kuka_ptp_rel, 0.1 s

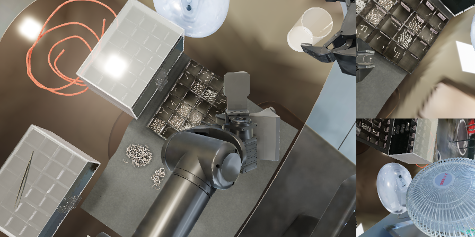R joints 81 -23 -23 -136 -26 4 5, 196 -349 234, 82 10 -56, 14 -99 4, 105. L joints -38 10 -97 -90 84 42 47, 213 -134 58, 19 -33 -92, -82 -57 3, 13. Camera 234 52 976, 9 -13 -99, -84 -55 0

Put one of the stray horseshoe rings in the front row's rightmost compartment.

L: PTP_REL {A1 1.39, A2 -1.07, A3 0.80, A4 1.08, A5 -2.47, A6 -0.54, A7 -1.11}
L: GRIP(0.0)
